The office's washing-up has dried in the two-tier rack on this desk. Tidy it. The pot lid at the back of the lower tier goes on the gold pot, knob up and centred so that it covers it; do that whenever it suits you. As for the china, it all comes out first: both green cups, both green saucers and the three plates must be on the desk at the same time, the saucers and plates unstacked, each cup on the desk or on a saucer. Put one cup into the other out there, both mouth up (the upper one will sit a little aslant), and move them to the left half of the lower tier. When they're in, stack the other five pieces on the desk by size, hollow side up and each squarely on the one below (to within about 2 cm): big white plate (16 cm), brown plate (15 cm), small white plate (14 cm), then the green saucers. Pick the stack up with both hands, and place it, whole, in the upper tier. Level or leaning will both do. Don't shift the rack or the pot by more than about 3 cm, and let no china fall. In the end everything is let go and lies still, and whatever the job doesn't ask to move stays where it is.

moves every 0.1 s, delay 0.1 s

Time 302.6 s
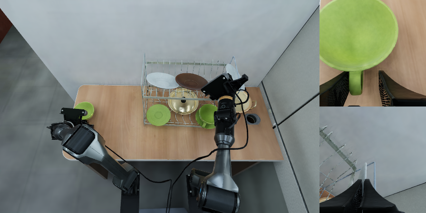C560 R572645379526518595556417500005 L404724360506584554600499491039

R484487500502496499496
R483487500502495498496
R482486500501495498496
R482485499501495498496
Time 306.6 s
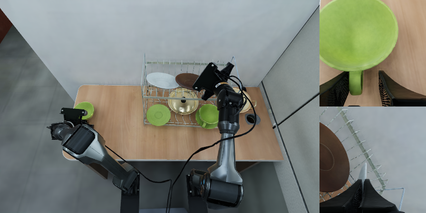C560 R555646380500551586551426544005 L404724360506584554600499491039

R499502503501499497496
R498501502
R498500502
R498500502
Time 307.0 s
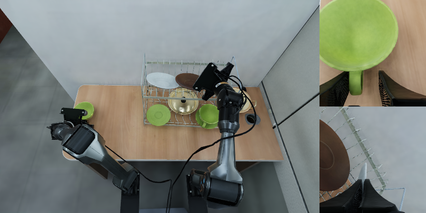C560 R556647380500551586550426544005 L404724360506584554600499491039

R498500502
R498499502
R498499502
R498499502
R498499501
R498498500
R498498500
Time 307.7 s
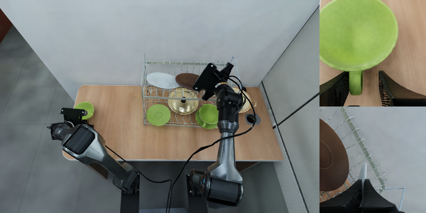C560 R556647380501551586549425544005 L404724360506584554600499491039

R499498500
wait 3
R500500499
R500501500
R500504500
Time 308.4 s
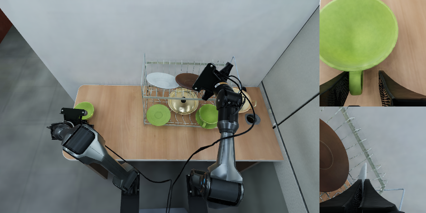C560 R556647381501550586549424544005 L404724360506584554600499491039

R500507499
R499509499
R499509499
R499505499
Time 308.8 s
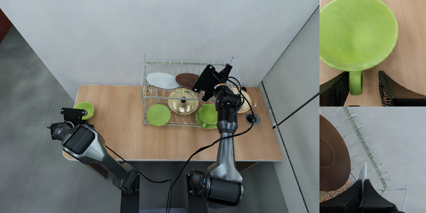C560 R556650381501551586548424544005 L404724360506584554600499491039

R498504498
R498504498
R498504498
R498504498
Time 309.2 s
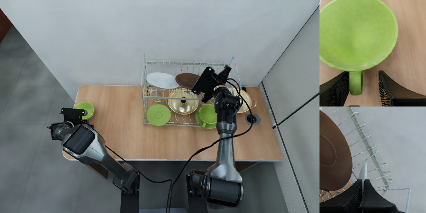C560 R556651381501550586547424544005 L404724360506584554600499491039

R498503498
R498503498
R498503498
R498503498
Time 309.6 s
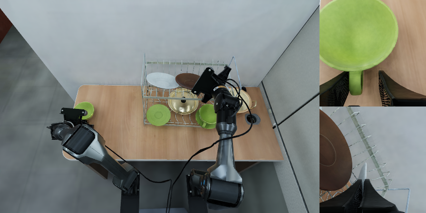C560 R556652381502550587547423543005 L404724360506584554600499491039

R498502498
R498502499
R499503499
R499502499
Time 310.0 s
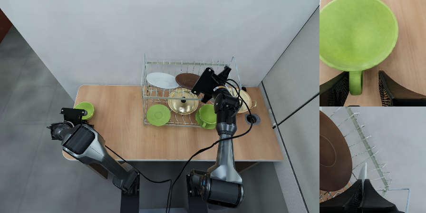C560 R556652381501549587547423543005 L404724360506584554600499491039

R499503499
R500503499
R500503499
R500502499
R499502499
R499502499
R500502499
R500502499
R500502500
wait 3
R500501500499500501508
hold
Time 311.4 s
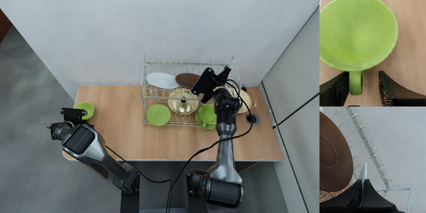C560 R555652380501550587548424543005 L404724360506584554600499491039

R501501501498500503514
R504498502498500504505
R506498504497501506504
R506500504495501506500
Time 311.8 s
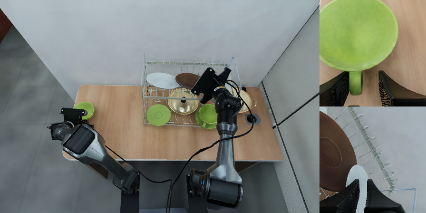C560 R555653380498552585552428546012 L404724360506584554600499491039

R505502504494500508500
R505502504493500509500
R505502504492500510500
R504502504491500511500
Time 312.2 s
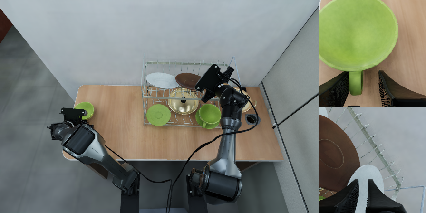C560 R556653380492558581560438550014 L404724360506584554600499491039

R504503503491501511500
R504503503491501512500
R504503503492501511500
R504502503492501510500
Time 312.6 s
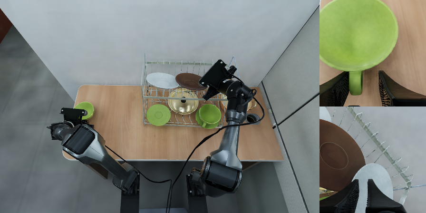C560 R557654381485565575568452556014 L404724360506584554600499491039

R504501503495500507500
R504500503497500504500
R503500503
R503499503
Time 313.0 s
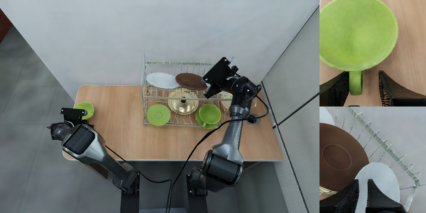C560 R557655381480568571571461558014 L404724360506584554600499491039

R503499503
R503499503
R503500502
R502500502501500499492
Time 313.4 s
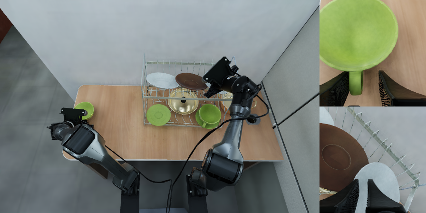C560 R558655381479568570572462558014 L404724360506584554600499491039

R501500501501500499492
hold
hold
hold
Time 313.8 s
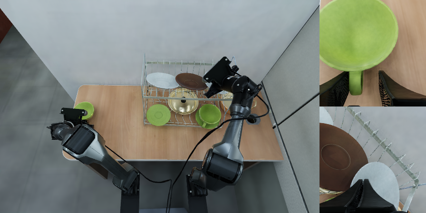C560 R558655381479568570572462558003 L404724360506584554600499491039

hold
R500500500500500500496
hold
hold
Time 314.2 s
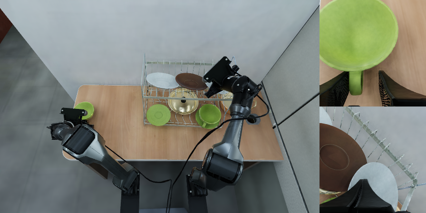C560 R558654382480568571572461558000 L404724360506584554600499491039

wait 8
R503496491503501501514 L500497499
R506491483506502502507 L500494497
R516488464512507505509 L500482492
R523484449517512507505 L501473487
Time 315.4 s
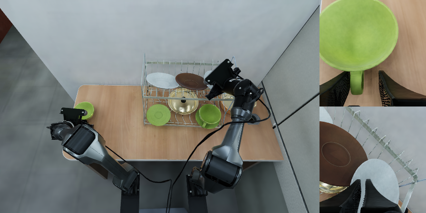C560 R560654378480565573574461555009 L404723360505584555600499491039

R529502447517520511514 L514467486496499500500
R530519452515526513510 L525465489493497501500
R530543465507530518514 L545470495491494504500
R532557475500532522510 L563476499490493506500
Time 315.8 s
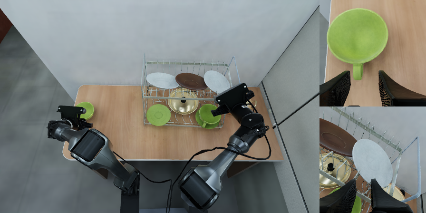C560 R568656362489551585587463533022 L406713356502585553600501494039

R534562489492529524508 L570479502495492509500
R535561499487525526500 L567478503500492511500
R529547507486517520500 L565476504507495510500
R523538509487510514500 L565474505512497509500
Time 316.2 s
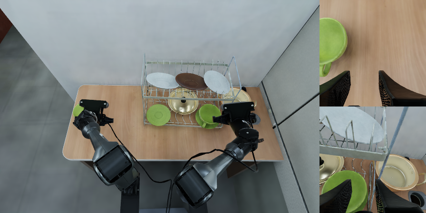C560 R580677357503557582600493501034 L432704356491588546599511500039

R512520506492504506500 L566474506516501506500
R506506504496501501500 L567473506519504503500
R503499502 L568473506521507499496
R502499501 L571473507521509495500
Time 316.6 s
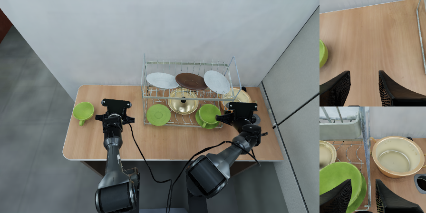C560 R584685358502565576600503495034 L456696357487579560599517499039

R502499501 L568475511517508490500
R501499501 L566476514513505486500
R501499501 L550481514508501486500
L535485515505498488500
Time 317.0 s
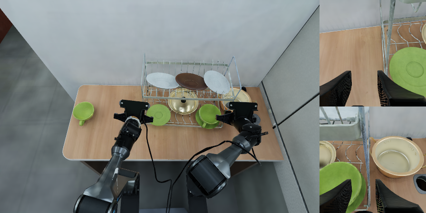C560 R584685358502565576600502495034 L478689360500568573600507494036

L518492510502498494500
L508496506
L503497504
L502498504
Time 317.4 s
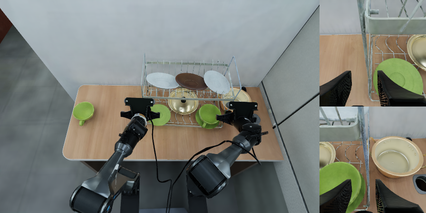C560 R584685358502566576600502495034 L484687362503566575600499496036

L502498504
L502497503
L501497503
L501498502
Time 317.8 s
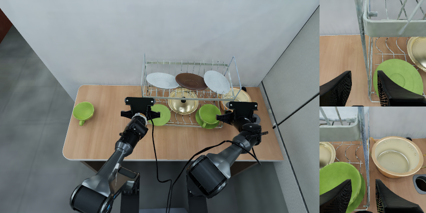C560 R584685358502565576600502495034 L484687362503566575600500496036

hold
hold
hold
hold
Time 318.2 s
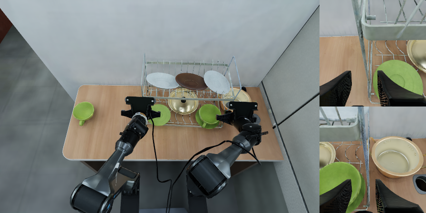C560 R584685359502566575600502495034 L484686363503566575600500496036

R501502502 L500502502
R501503504 L500504504
R502507509501500500495 L500507508500500499493
R502509514501501500495 L501509512500500499493
R502511516501501500492 L501511515501500499492
R502513517501501500495 L500513516501500499494
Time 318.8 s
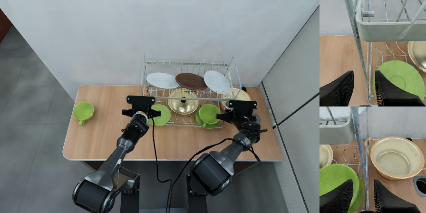C560 R585687362503565576600502495029 L485689365503567575600500496029

R502512514501500501492 L500511514501500499491
R501510511501500501494 L500510510500501499494
R500506506501500501486 L500507505500501499486
R499503503501500500488 L499504502500500500488
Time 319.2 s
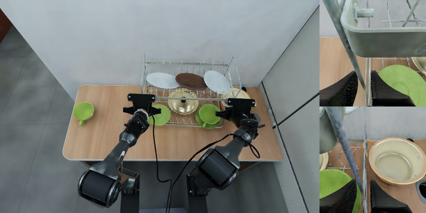C560 R586691366503565576600502494020 L485691370503566575600500496020

R499502500500500500487 L499503500500500500487
R500502499500500500492 L499503500500500500493
R500502499 L499503499
R500502499 L499503499
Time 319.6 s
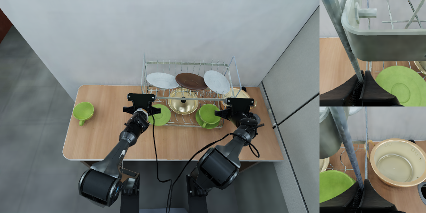C560 R585691367502565576600502495004 L485692370503566575600500496004

R501502499 L500503499
R500502499 L499503499
R499502499 L499503499
R497502500 L496503500
R494502501 L494503500
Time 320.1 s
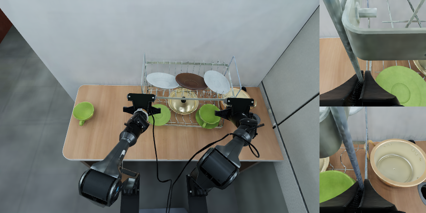C560 R585691367502564577600502495004 L485692371503566575600500496004

R491502503 L489503500
R487502504499499500497 L485503499499498500496
R482502505 L481503499498497501496
R479502506499497501497 L477503498498496501496
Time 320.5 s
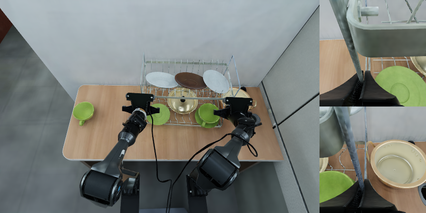C560 R584691368504564577600501494004 L484692372506565576600499494004

R476502506499497501497 L475503498498496501496
R475502505499496501497 L474504498498496501496
R475502505499496502497 L474504497498495501496
R475502504499496502497 L475504497497496501496
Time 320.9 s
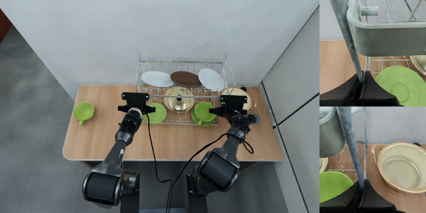C560 R579691371504564577600500495004 L479692372505564576600499495004

R475502504499497502497 L475504497497496500496
R475502504499497501497 L475504497497496500496
R476502504499497501497 L476504497497496500496
R477502504499497501497 L477504497497496500496
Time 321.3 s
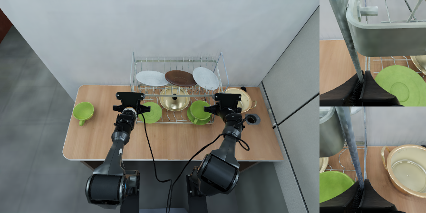C560 R573691373502564577600501497004 L473692373503565576600499497004

R477502504499496501497 L477504497497496500496
R477502504499497501497 L478504498498497500496
R482502502498497501497 L483504498498498500496
R484502502498497501497 L485504498498498499496
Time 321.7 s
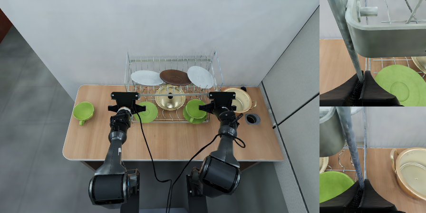C560 R568691375501564577600500499004 L467692373502565576600499499004

R485502502498497501497 L487504498498498499496
R485502502499497501497 L486504498498498499496
R487502501499497501497 L488504499498498499496
R488502501499498501497 L489504499498498499496
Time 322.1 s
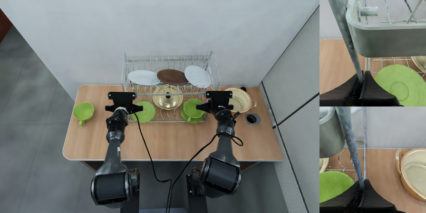C560 R565691376500564577600501499004 L465692373502565576600499499004

R487502502 L489504499498497499496
R487502502499498501497 L489504499498498500496
R488502501498498502497 L490504499498498499496
R489502500498497502497 L491504499
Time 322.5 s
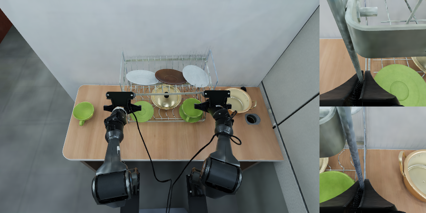C560 R563691377500564577600500500004 L463692373501565576600499500004

R491502500498497502497 L492503499
R492502500499497501497 L493503499
R492502500499498501497 L494504499
R492502499498498501497 L494503499
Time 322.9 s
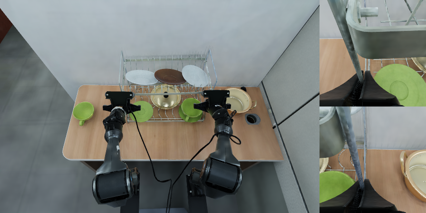C560 R562691377500564577600500500004 L462692373501565576600499499004

R493502499498498502497 L494503499
R494502499 L495503499
R495502499 L496503499
R496502499 L497503499
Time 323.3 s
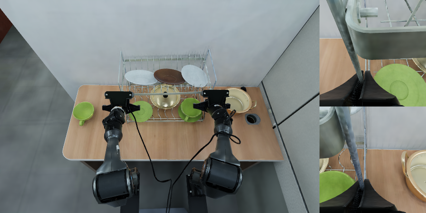C560 R562691377500564577600501500004 L461692373501566576600499499004

R496502499 L497503499
R497502499 L497503499
R497502499 L497503499
R497501499 L497503499
R498501499 L497503499
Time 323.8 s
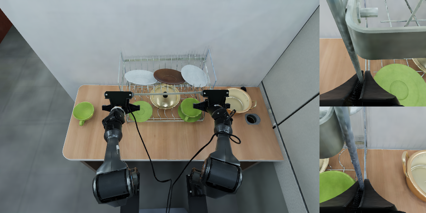C560 R562691377499564577600501500004 L461692373501566575600499500004

R498501499 L498503499
R498501499 L498503499
L498503499
L498503499
L499503499
L499503499
L499503499
R499501500500500500514 L499503499500498499514
R500501500500500500506 L499503499500498499506
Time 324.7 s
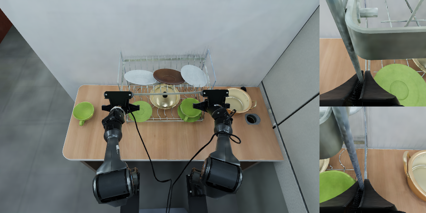C560 R561691377498565576600501501006 L461692373501566575600499500005

L500502499
R504499500 L503497501
R503499501 L503496501
R503499501 L502496501
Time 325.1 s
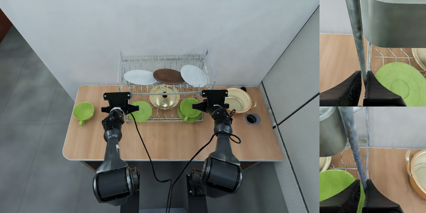C560 R560691377497565576600502502010 L460694373500567574600497503010

R503499500 L501496501
R502499499501500499518 L501496500501501501518
R502499498501500499518 L501495499501501501518
R503492494501501499516 L502491492500501501516
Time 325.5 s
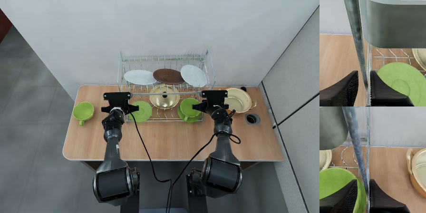C560 R560693376496566575600503503022 L460693373499567575600498503022

R505483490502502499508 L503487486500501500508
R511479481501507502505 L516488479496503496500
R517480474499511505500 L528492474492505493500
R527487475494521512500 L549499473488510493500
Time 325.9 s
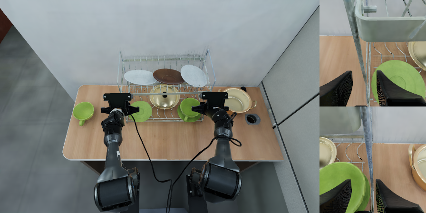C560 R559691372495568573600506501035 L462690368501567574600497501034

R534493478490527517500 L564504474486516495500
R538494487488532521500 L572506477489522500500
R541493495488534522500 L574507479492525503500
R541497501488536522500 L576507484494524504500
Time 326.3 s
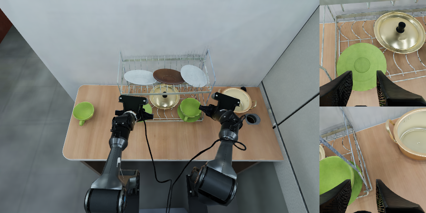C560 R566691364499576565595522476035 L480691361515575564599493485034

R542499502488536521500 L576507489494521503500
R543502505488538520500 L576511495492515502500
R544503507488538518500 L575514498492510502500
R543507510489540516500 L573516500493507504500
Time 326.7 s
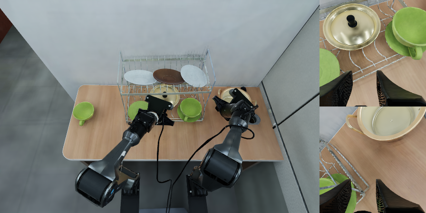C560 R577693364500586550569537437035 L506694357528580554591495460034

R543509512489541514500 L570516500496506505500
R541511513490542512505 L553513499498504505500
R540512513491542511505 L537509499499502504500
R538512512493542509500 L518505499
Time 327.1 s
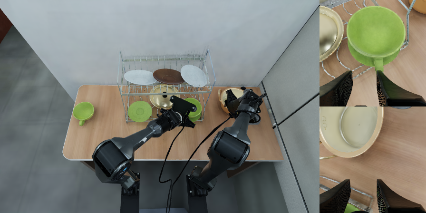C560 R589699367501594533521532408038 L531700357529583547587498451034

R537511511493541508500 L507502500
R531507509496533504500
R525503506498524502500
R518498504500514499500
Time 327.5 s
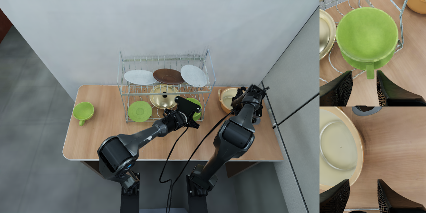C560 R597704369502597523481523404039 L534701357528584547587499451034

R514495503501507498500
R512493502502503497500
R511493502502502497500
R511493502502502497500
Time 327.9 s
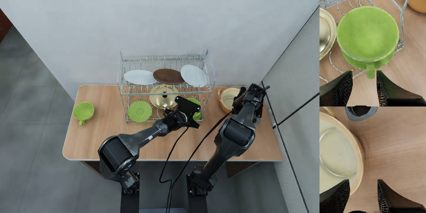C560 R599706370503598521471521407039 L534701357527584547587499451034

R511493503502501497500
R509495502502501498500
R505497501
R502499500
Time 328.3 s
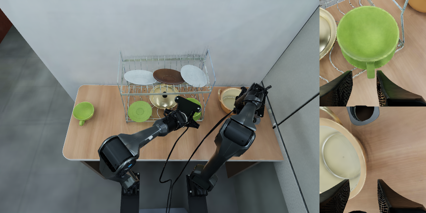C560 R601704370505598521470522407039 L534701357527584546587499451034

hold
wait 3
R503504503 L503505502500499500500
R505510504 L505509503500497500500
R508519507 L510516507500495500500
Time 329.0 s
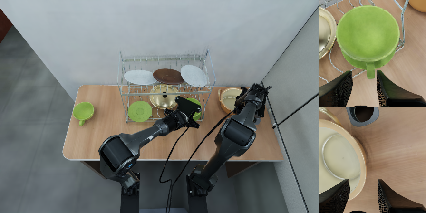C560 R601705370505598521470522407039 L534702357526585546588500452034

R509526509 L513520510501494500500
R507528508500499499495 L513518511501496499500
R504527507500499499495 L510515510
R501520504500499500486 L507508507501500498480
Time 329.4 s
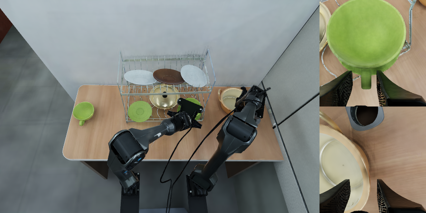C560 R605712373506597522470523407037 L537708359521585548590501457034

R499513502500499500488 L504503505501500498480
R498507501500499500478 L502500503501500498476
R497504500500499500483 L501499503501500499485
R497504500500499500493 L501499502501500499486
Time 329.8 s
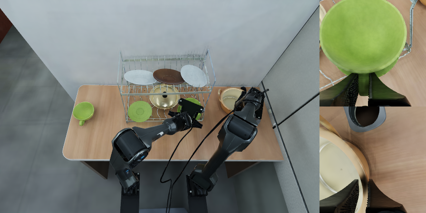C560 R605715374506597522470523407010 L538710360522585548590501457015

R497504500 L501499502501500499486
R496504499 L501499502
R496504499
R497504499
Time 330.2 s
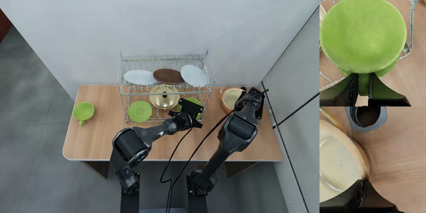C560 R606715374507597523470524408005 L538710361522585548590501457015

R498503498499499501495 L501498500
R497503498499499501495 L501497500
R495503500 L501489500
R492503502 L500480501
